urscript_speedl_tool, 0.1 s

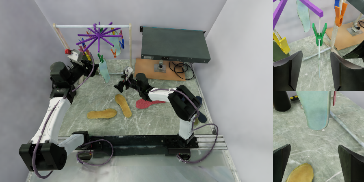R -105 686 496, -88 9 47, 48 1 88, 86. L -235 514 491, 46 2 89, 89 -1 -46, 50. Camera 856, 2 85 52, 100 -2 0

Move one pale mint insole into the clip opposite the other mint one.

speedl(in_tool([0.004, -0.002, 0.001, -0.03, 0.02, -0.01]), a=5) # right
rq_move(0) # right
speedl(in_tool([0.000, 0.000, 0.000, 0.00, 0.00, 0.00]), a=5) # left
rq_move(106) # left
